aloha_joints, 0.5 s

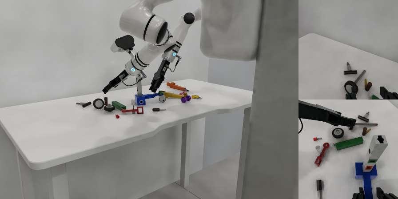R joints 58 97 -148 -66 76 39 -11, 390 -2 65, 20 39 -90, 89 -45 0, 31. L joints -12 -112 141 92 32 -64 -97, 422 197 94, 79 13 -60, 30 -93 20, 57. Camera -465 763 318, 73 -63 -26, -65 -76 0
[-0.212, -1.963, 2.467, 1.610, 0.565, -1.113, -1.693, 0.92, 1.014, 1.699, -2.583, -1.153, 1.328, 0.687, -0.195, 0.50]

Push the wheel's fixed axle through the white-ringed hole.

[-0.428, -1.899, 2.438, 1.581, 0.244, -1.247, -1.338, 0.94, 1.014, 1.699, -2.583, -1.153, 1.328, 0.687, -0.195, 0.51]
